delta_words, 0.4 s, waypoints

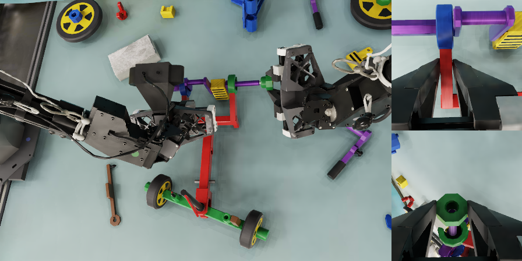R -35 650 347, -47 63 62, -5 68 -73, 27. L -208 666 324, 3 74 67, 100 1 -6, 10. Camera 707, -25 89 37, 96 27 0

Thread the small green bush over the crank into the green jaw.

R left 8 away 1 tipaway 0 close 12 L right 0 close 10
